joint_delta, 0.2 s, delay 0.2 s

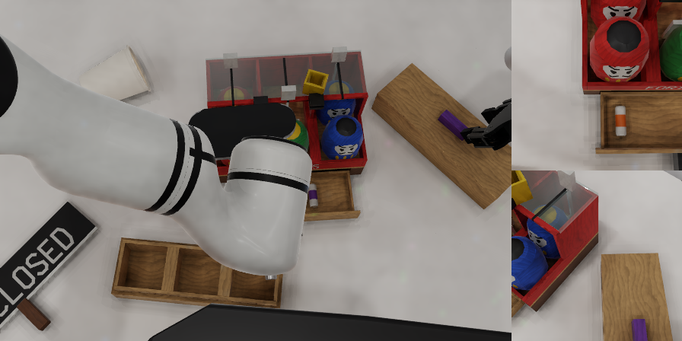R joints 34 61 39 80 -87 39 -19, 399 -294 99, 32 25 -91, 61 -79 0, 35. L joints -97 -103 -7 -80 -78 51 75, 290 -2 67, 18 -1 -98, -1 -100 1, 30. Camera 105 21 764, 36 -3 -93, -8 -100 0

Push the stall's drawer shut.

R500500500500500500500499 L533450519588501475549499
